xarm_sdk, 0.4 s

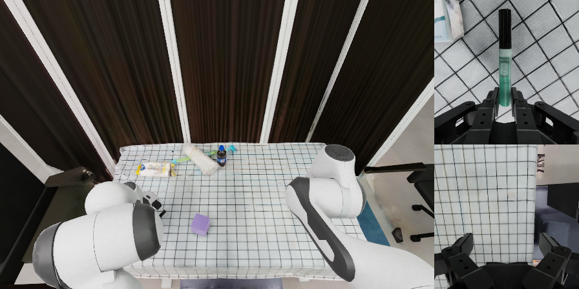R 339 -255 310, 3 2 -100, -100 4 -3, 85. L 396 374 56, 0 0 -100, -61 -79 0, 15. Camera -44 39 1081, 68 1 -73, -1 -100 -2
right.set_servo_cartesian([338.9, -254.6, 310.2, -178.5, 1.3, -92.5])
right.set_gripper_position(849)
left.set_servo_cartesian([396.0, 373.6, 55.5, 179.9, -0.2, -37.7])
left.set_gripper_position(151)

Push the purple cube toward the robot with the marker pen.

left.set_servo_cartesian([403.7, 395.2, 25.3, 179.8, -0.2, -38.0])
left.set_gripper_position(3)
